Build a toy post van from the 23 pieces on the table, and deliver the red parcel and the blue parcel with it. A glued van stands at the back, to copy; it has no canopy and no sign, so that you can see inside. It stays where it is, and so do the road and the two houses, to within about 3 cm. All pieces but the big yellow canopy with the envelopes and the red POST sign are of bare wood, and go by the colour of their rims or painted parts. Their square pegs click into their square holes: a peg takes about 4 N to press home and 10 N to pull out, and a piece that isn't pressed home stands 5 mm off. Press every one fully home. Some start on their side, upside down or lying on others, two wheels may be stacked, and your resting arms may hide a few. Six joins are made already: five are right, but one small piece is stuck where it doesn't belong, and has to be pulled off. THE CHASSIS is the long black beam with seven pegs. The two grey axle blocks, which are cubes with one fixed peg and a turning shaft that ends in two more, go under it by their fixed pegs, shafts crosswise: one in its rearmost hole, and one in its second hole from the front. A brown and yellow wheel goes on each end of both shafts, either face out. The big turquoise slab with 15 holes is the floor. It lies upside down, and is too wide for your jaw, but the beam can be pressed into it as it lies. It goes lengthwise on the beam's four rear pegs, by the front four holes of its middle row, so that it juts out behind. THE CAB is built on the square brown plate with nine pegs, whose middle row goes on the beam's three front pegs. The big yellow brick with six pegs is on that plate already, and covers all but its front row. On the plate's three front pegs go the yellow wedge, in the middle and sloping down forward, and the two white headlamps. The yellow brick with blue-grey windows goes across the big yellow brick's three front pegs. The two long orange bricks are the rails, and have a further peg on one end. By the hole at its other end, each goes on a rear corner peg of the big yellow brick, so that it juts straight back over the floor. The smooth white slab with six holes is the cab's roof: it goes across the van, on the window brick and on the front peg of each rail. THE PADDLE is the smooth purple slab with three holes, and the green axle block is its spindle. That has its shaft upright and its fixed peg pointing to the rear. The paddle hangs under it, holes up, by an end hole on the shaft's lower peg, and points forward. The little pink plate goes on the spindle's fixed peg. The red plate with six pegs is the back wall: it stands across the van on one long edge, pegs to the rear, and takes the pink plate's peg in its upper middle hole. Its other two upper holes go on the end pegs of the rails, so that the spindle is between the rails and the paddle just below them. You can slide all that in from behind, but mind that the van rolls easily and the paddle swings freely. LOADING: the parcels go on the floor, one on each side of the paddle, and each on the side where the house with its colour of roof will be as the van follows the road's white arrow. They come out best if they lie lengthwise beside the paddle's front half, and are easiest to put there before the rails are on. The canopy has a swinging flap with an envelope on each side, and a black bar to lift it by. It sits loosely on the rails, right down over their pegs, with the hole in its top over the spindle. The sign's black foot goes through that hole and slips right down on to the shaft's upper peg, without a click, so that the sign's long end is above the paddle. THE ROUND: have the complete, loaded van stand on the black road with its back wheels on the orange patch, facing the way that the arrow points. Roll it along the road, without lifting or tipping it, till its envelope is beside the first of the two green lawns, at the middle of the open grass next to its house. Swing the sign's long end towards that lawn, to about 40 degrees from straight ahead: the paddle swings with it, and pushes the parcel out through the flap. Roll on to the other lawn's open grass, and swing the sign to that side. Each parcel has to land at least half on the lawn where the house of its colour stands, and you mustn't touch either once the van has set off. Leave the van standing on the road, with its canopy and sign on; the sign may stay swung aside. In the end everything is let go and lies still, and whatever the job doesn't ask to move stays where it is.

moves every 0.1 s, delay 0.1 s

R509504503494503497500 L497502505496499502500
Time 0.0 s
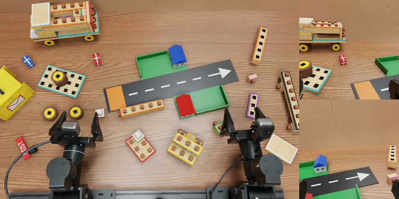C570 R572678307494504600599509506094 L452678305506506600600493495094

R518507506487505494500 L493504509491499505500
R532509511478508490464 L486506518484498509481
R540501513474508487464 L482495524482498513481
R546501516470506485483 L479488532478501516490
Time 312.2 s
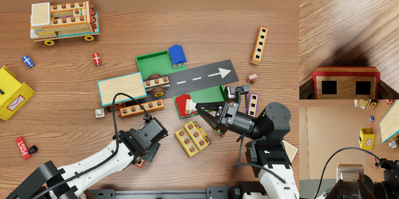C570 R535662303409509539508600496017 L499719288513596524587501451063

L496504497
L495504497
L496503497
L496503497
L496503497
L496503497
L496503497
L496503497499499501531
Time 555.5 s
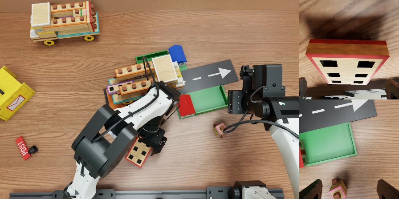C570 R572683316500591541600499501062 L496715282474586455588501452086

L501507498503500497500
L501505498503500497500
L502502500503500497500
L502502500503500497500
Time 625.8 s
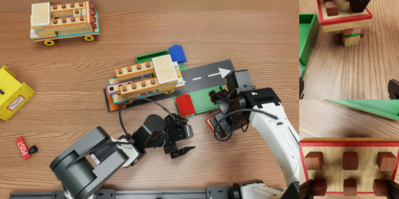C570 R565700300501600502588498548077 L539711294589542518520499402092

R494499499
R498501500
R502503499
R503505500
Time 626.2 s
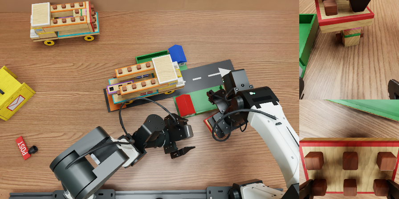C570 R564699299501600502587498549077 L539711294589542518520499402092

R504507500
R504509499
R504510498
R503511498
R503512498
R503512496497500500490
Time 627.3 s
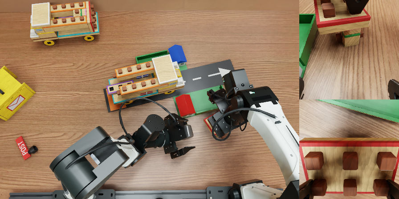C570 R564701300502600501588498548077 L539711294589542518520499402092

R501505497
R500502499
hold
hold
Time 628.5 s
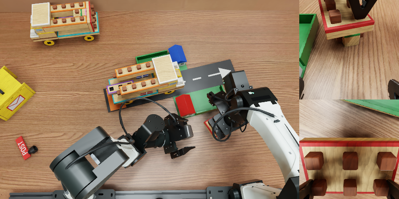C570 R565702299501600499587499549077 L539711294589542518520499402092

R501497503
R501498503
R501500501
R500501501
R500502501
hold
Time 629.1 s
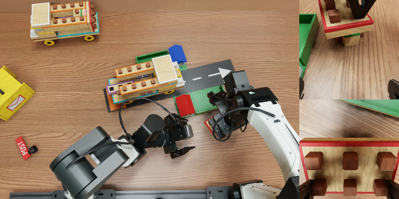C570 R565703299501600499587499549077 L539711294589542518520499402092

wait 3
R500501500
hold
R500502500
R500503500
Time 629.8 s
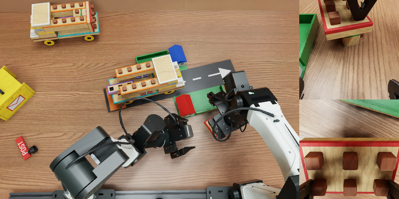C570 R565703299501600499587499549077 L539711294589542518520499402092

R500504500
R500504499
R500504499
R500503500
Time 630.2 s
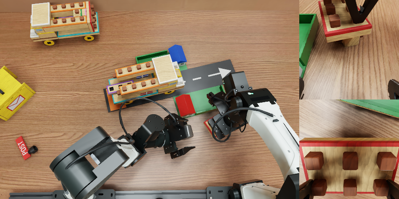C570 R565705299501600499587499549077 L539711294589542518520499402092

hold
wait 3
R500503499
R500506499
R501508497498500499490
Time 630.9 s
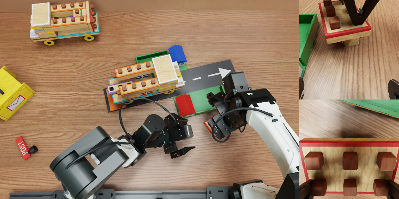C570 R565705299501600500587499549077 L539711294589542518520499402092

R501509495
R501512492496500499490
R502513490494500499490
R502513490494500499490
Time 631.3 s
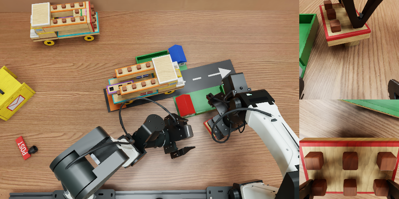C570 R565706299501600499587499549077 L539711294589542518520499402092

R502513490494500499490
R502513490494500499490
R502513490494500499490
R502513490494500499490
R501509493496500499490
R501505496498500499490
R500502498499500500490
R500500500
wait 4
R500500500500500500490
hold
R500493500 L490490499510500505500
R500487500 L480480497520500510500
R490472502500506504490 L467462496535502516491
R480458505501512507490 L460451496546504520491
R460448512502524514490 L455449498552506525495
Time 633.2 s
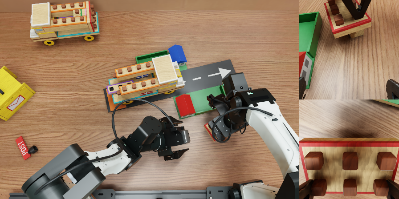C570 R564702297500600494589503546077 L530702291582551525516522404084

R446446512500533519490 L453450500554507529500
R434447509494541522490 L450451501554509535500
R429450507488545524490 L450446503556510538500
R425455505480547524490 L452434508557512540500
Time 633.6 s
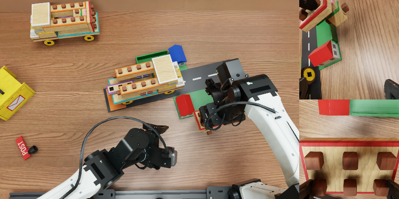C570 R547687301480598495597520515077 L513690285567562542489564424084

R424456503475548524490 L450430509556513543500
R423459501469547522490 L458443514548510540500
R422460499464546520490 L468456518540508534500
R432468498464539517490 L482475520527504524500
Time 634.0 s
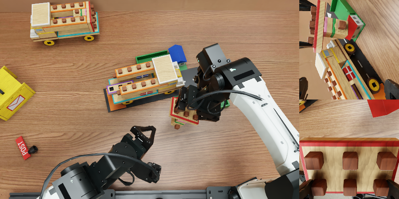C570 R524677304456589485587537467077 L500673286552558563452580465084

R442474497466533513490 L492490519516502515500
R463480496477522509490 L497494514509500508500
R478483497487513506490 L499494509505499504500
R488484499494507504490 L498494506504499502500
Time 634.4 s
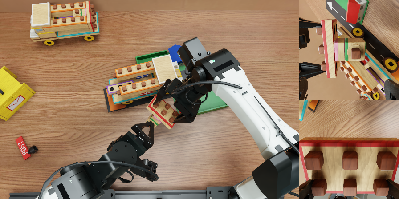C570 R513674303444579475571530436077 L499673289546557568441577475084

R491486501498504504490 L498493505503498500500
R492487501500502503490 L498493505503498500500
R493489501501501503490 L498493505502498499500
R494491501 L499493504
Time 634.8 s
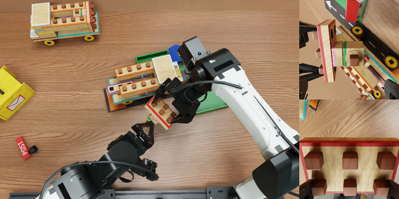C570 R511672303442577475568530433077 L499672290546557569440577476084

R496494500 L499494503
R498496500 L500495502
R499497500 L500496501
L500497500
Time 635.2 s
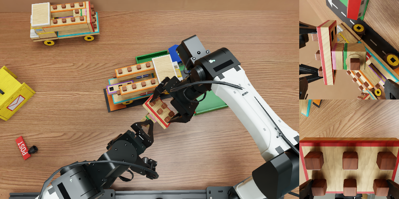C570 R510671303441577475568531433077 L499671291545556570441577476084

hold
hold
hold
hold
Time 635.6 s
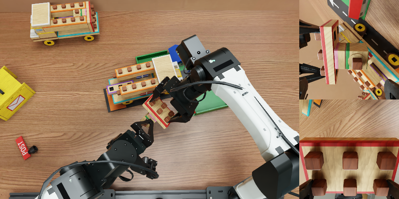C570 R510671303441577475568531433077 L499671291545555570441578477084

L504503503499500501494
L507505506498500502494
L509508509
L507509509
L506508507
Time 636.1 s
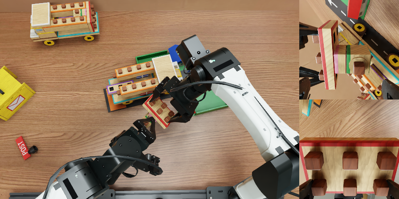C570 R510671303441577475568531433077 L501672294543557570440576475079

L505511504
L505512502
L505515502
L504517502498502502500
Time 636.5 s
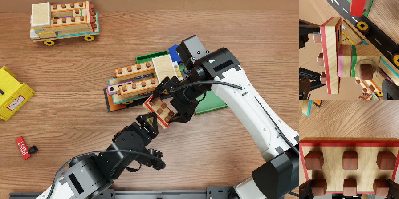C570 R510671303441577475568531433077 L502672297543555571442577476079

L503519501497502502500
L501519498497502503500
L500520496496502503500
L500519495496502503500
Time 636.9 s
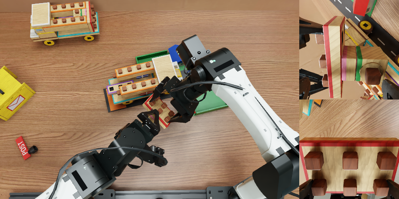C570 R510671303440576475568531433077 L503672298543554572442578476079

L500519495496502503500
L500519495496502503500
L500518495497502503500
L500515496497502502500
L500509497
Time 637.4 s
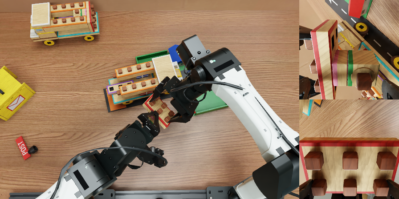C570 R510671303440576475568531433077 L503675297543557570440576475079

L501504498
hold
hold
hold
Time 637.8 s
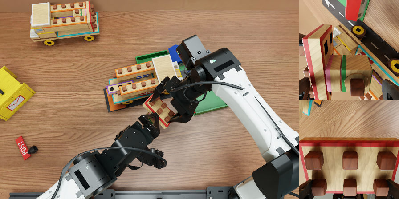C570 R510671303440576475568531433077 L503676297543558569440576475079

L501500501501500500500
L502499502502501499500
L503501504
L503504505
L501504504
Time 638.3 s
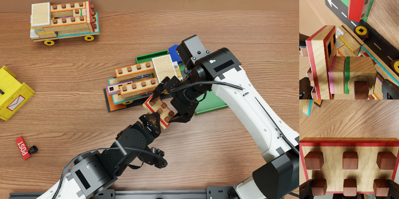C570 R510671303440576475568531433077 L504676298545556570441577477079

L500504503
L501503504
L501502503
L500502502
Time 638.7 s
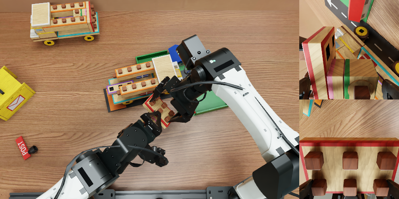C570 R511671303441577476568531433077 L505677299545556570440577477079

L499501501
hold
L499501501
L499501501
L499501501
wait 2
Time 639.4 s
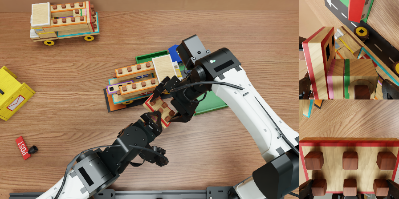C570 R511671303441577476568531433077 L505677299545556569440577477079

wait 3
L499501501499499500460
L500501501500500500460
L499501500499500501460
L499501500499499501460
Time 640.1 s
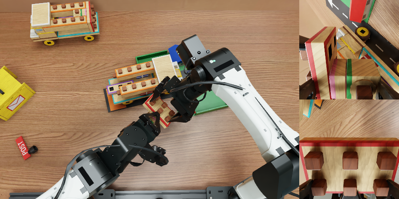C570 R511671303441577476568531433077 L505677299546555569441577477063

L499501500499500501460
hold
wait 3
L500499500
L500500500
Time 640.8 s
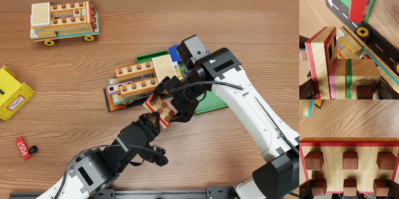C570 R510671303441577476568531433077 L505677299546556569441577477063

R500500500499500500518
R500500500500500500518
R499500501500500500516
R504505503501500496500 L503494500502501497490
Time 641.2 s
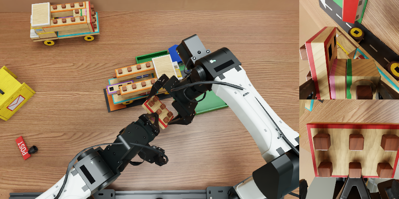C570 R509669303437573474566533433093 L504680299543560568438574474063

R506507504502500495500 L503493500503501497490
R506508504502501495500 L503493500503501497490
R510503505501501495500 L499500498
R514497505501501495500 L494508496500500499490
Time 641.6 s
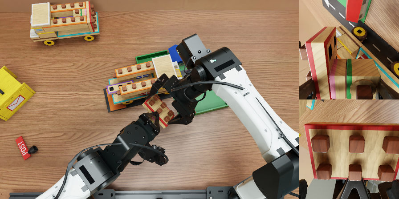C570 R509669303439575475567533434093 L504678299545557569440577476063

R514490507501500497500 L486507498495495498490
R515488511 L480501501490489496490
R513494515509496497500 L473492508482479490490
R510502519516492494500 L473478514479471484490
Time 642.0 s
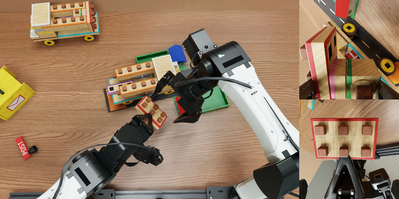C570 R513663304440576477568534435093 L496683298536565567441571461063

R509512525528486489500 L476468520479464478490
R509517531537481485500 L477473520478461476490
R509519534544478481491 L476481519478458476490
R512519531547477478491 L476484518478457477490
